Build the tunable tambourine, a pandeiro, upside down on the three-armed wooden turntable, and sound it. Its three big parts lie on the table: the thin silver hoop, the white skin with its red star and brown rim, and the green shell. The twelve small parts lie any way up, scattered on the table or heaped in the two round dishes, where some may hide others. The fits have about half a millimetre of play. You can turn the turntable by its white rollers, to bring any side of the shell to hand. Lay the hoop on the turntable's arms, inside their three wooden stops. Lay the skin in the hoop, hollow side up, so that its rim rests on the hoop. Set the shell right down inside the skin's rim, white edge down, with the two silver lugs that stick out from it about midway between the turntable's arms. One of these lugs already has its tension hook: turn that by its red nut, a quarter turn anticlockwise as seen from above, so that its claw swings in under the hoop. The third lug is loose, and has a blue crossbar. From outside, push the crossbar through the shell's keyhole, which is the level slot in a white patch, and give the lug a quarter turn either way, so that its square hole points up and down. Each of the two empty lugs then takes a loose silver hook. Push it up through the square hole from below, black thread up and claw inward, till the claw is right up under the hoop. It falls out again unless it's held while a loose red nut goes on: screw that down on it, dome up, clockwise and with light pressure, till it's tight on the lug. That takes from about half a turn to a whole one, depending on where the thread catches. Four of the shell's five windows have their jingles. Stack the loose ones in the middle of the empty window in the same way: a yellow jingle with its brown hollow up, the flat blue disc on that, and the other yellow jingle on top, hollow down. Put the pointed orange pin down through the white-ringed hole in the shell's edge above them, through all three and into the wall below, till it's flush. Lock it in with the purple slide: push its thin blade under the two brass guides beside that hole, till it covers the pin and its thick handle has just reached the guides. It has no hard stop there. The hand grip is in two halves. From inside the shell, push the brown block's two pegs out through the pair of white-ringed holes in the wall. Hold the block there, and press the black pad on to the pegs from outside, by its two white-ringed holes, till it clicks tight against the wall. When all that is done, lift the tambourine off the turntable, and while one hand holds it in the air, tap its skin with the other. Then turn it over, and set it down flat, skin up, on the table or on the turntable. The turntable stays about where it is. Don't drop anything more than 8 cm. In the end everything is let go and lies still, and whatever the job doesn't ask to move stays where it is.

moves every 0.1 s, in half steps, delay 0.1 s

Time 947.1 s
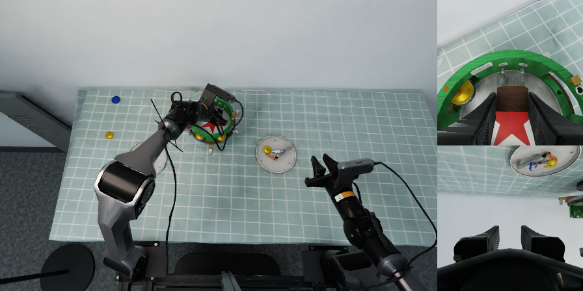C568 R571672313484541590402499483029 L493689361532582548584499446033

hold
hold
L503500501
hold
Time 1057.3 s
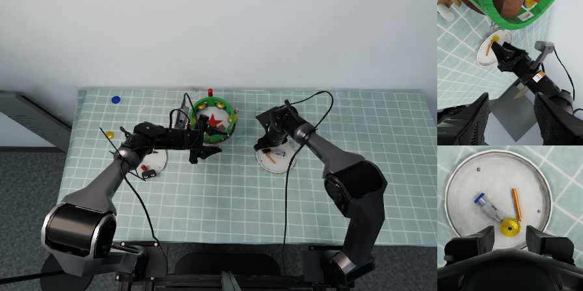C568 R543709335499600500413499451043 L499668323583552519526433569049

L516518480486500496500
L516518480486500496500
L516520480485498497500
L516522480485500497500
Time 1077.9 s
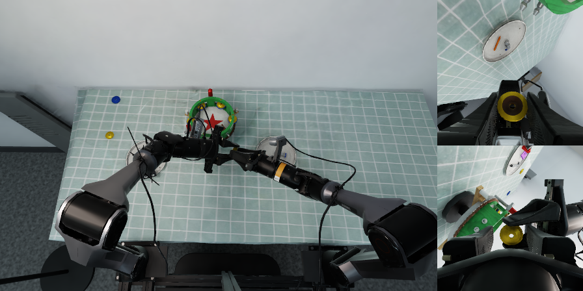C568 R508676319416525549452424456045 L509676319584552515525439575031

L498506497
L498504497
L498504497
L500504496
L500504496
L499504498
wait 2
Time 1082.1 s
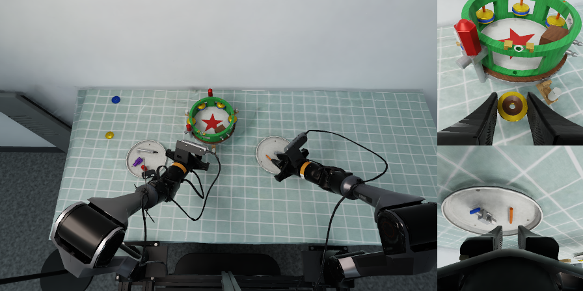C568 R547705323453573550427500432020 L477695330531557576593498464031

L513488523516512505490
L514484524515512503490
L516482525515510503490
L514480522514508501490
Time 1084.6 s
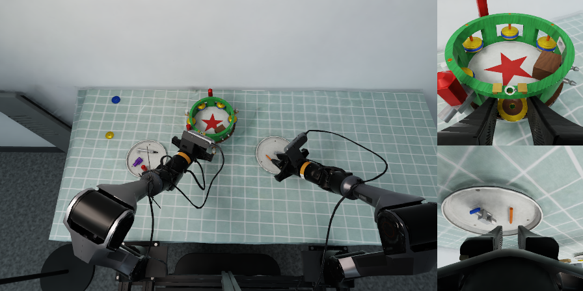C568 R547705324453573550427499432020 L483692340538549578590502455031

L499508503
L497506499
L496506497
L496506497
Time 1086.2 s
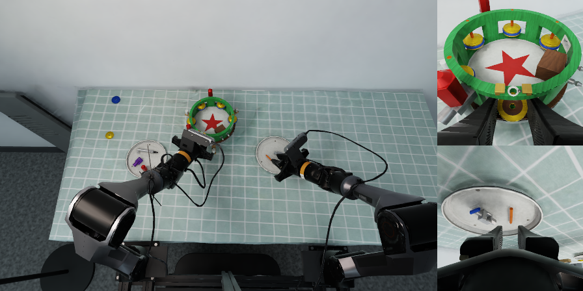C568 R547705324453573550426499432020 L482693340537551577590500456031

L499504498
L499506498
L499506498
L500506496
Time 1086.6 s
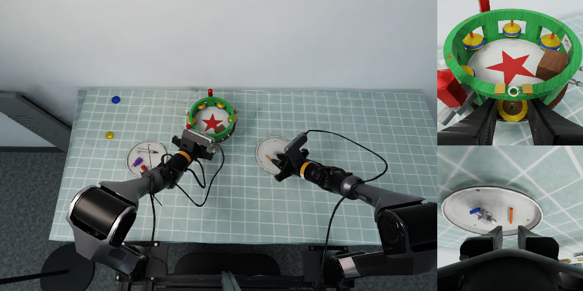C568 R547705324453573550426499432020 L482693340537551578590500456031

L498506497
L498508497
L498508497
L498506497
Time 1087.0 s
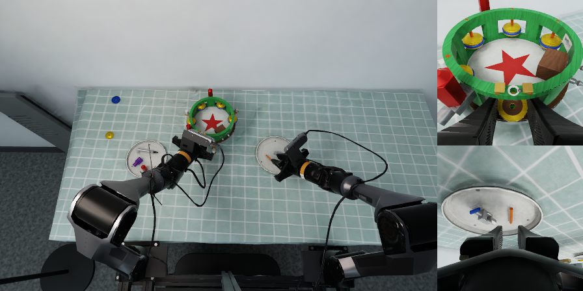C568 R547705324453573550426499432020 L482694340538550578590500456031

L498504497
L498504497
L498504497
L498504497
L498504497
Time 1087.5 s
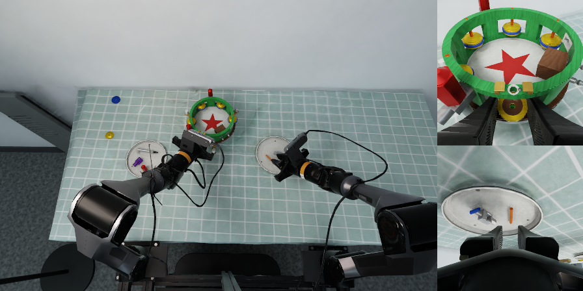C568 R547705324453573550426499432020 L482694340538550578590500456031

L499504498
L499504498
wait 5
L498502497
L498502497
L498502497
L498502497
L498502497
L498502497
hold
hold
L499500498
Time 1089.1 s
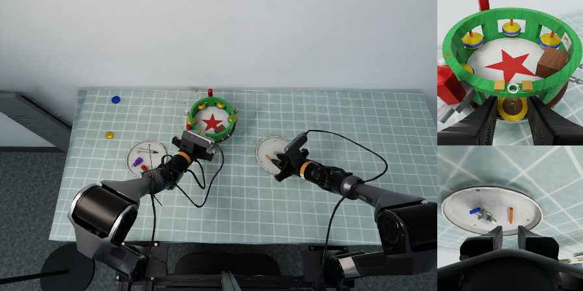C568 R547705324453573550426499432020 L482694340538550578590501456031

L499498498
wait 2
L500498500500500500514
L500498500500500500507
hold
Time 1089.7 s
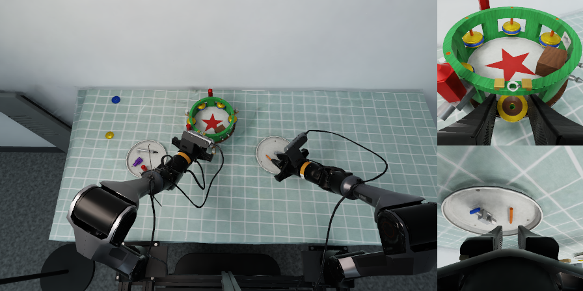C568 R547705324453573550426499432020 L482694340538550578590501456037

hold
hold
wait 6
R492478482506502506509 L494498485
R484454463511502512509 L485498469
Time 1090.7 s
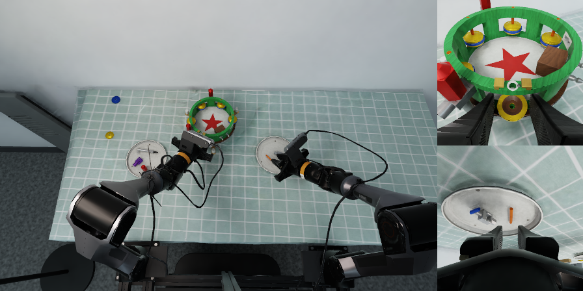C568 R547705323453573550426499432022 L482694339537551578590501456038

R479442454515502515506 L480498461
R477434454519502514500 L466488455502496499512
R476432452520502516500 L456468458507494496512
R477434454520502516500 L454460462509492495507
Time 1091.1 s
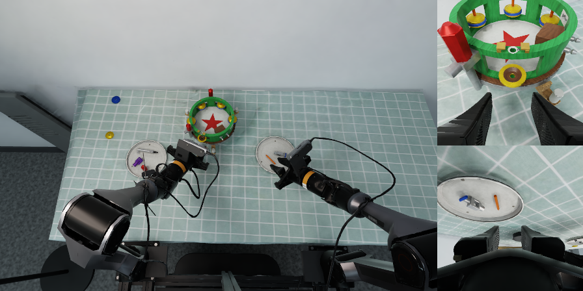C568 R544696316450565556425499434029 L477696331536554576590501457046

R477434454519500517500 L438464487511486496500
R477436454518500515500 L430468509511484496500
R478434453519502514500 L420472524511480496500
R487458468512502509500 L448472522511488496500
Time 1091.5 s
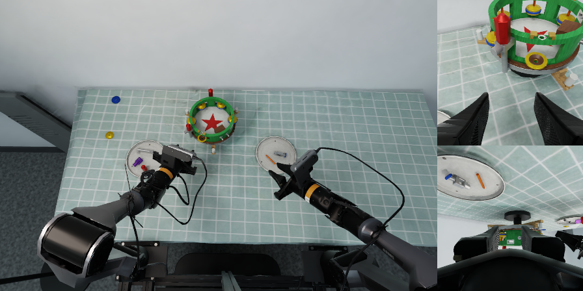C568 R540685307444554563425499434029 L465693328529554579594501465049

R491460468511504508500 L450474530511488496500
R490454465512502509500 L444474540511488496500
R485444456516502512500 L430474548513484495500
R490460469512504509500 L454476541513490495500
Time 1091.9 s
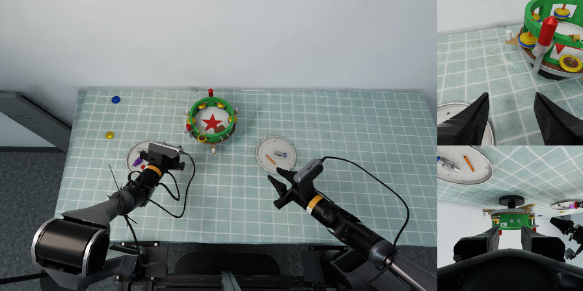C568 R537677301442545568424498435029 L455692331522553582596502473049

R497482486506502503500 L454478546514490497500
R501496497 L448478554512488498500
L434478562512484498500
L454480549511488496500
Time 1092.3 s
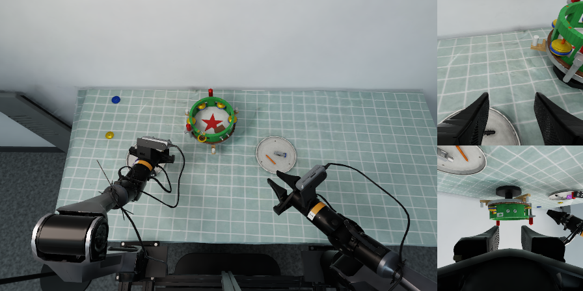C568 R536673298441540570423498436029 L445692336515551585598502481049

L455482550511488496500
L449484556512488498500
L436482565512486498500
L453480551512490498500
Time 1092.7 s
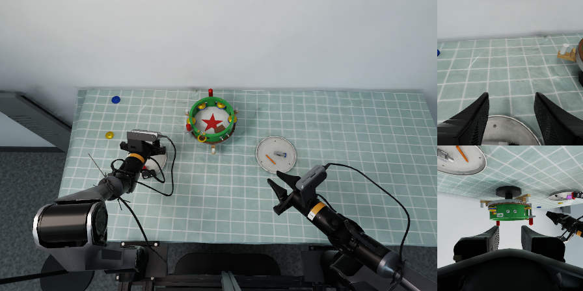C568 R536673298441541570423498436029 L435692342508550586599502489049

L454482553512490498500
L448486559512488498500
L438486569513486499500
L452482554513488499500
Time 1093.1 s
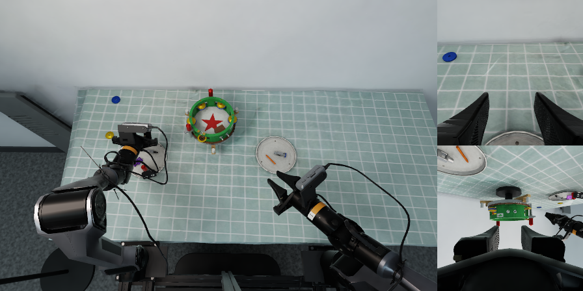C568 R536673298441541570423498436029 L426693349502549587600502497049

L450484555512488500500
L444488561512486500500
L433490569512484500500
L447490552509488500500
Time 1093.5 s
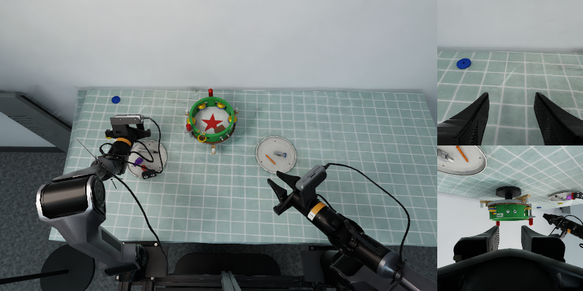C568 R536673298441541570423498436029 L418693357496546589600501504049

L447492552509488500500
L443494559509486500500
L436496570512484500500
L449492553509488500500
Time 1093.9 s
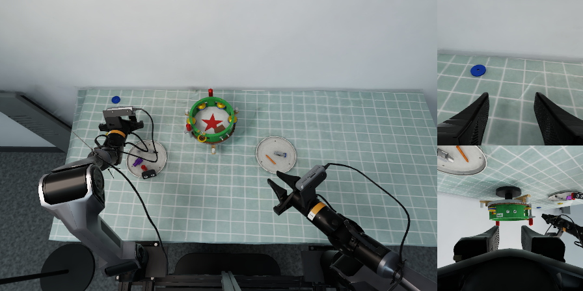C568 R536673298441541570423498436029 L410695365490545589599501511049

L450494555510488501500
L447498561510486501500
L437502572510484501500
L452496554508488502500
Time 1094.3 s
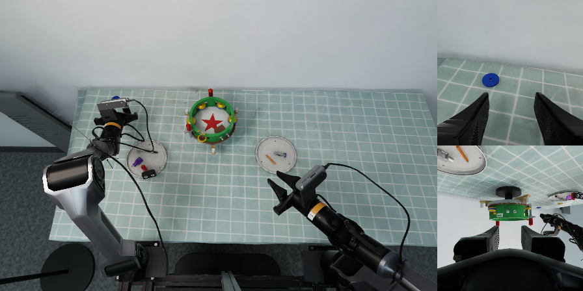C568 R536673298441541570423498436029 L402697373484544588598500518049

L455500555508488502500
L457504558508490502500
L456506561510490501500
L459504555509490500500
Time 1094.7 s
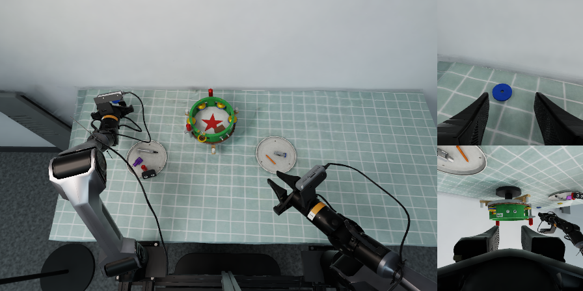C568 R536673298441541570423498436029 L395700381478543588597501524049

L471496539507492501500
L481498531508496502500
L486502528508498502500
L489504529508498502500
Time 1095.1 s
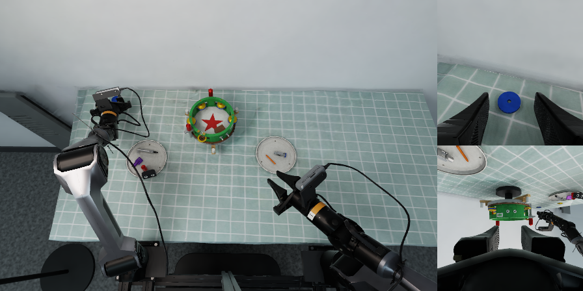C568 R536673298441541570423498436029 L391703386476543587596500527049

L490498528508498502500
L491494525508498502500
L493492524508498502500
L493494524508498502500
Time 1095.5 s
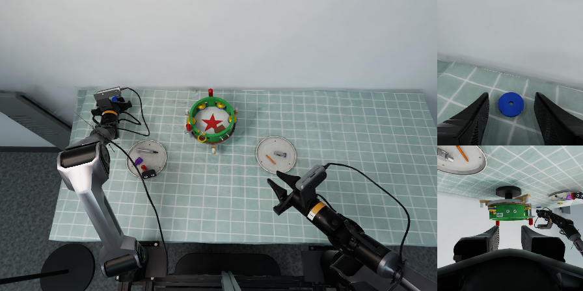C568 R536673298441541570423498436029 L390707388475543587596500528049

L493496524508498502500
L494492522508498502500
L495488516508500502500
L499482514508500502500
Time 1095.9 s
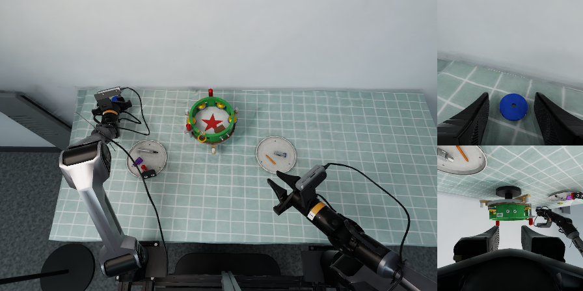C568 R536673298441541570423498436029 L389709390474543586596500529049

L499480514508500502500
L499480514509500504500
L499480514508500502500
L500482512508500502500
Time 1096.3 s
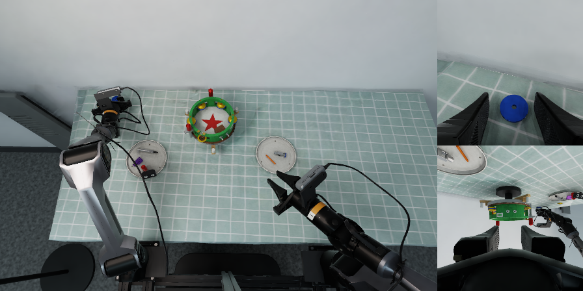C568 R536673298441541570423498436029 L388708390474543586596500529049

L502486508505500502500
L503492505
L501498502
hold
